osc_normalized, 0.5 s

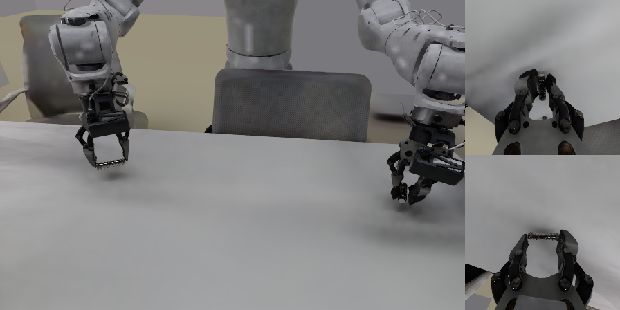R 489 -304 47, 30 17 -94, 49 -87 0, 59. L 529 312 37, 28 -14 -95, -43 -90 0, 15. Camera 992 -5 417, -83 -5 -55, -8 100 2

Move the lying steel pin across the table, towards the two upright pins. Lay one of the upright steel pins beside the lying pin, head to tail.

[0.005, -0.004, 0.005, -0.002, -0.004, 0.000, 0.14, 0.001, 0.003, 0.058, 0.003, 0.000, 0.002, 0.85]
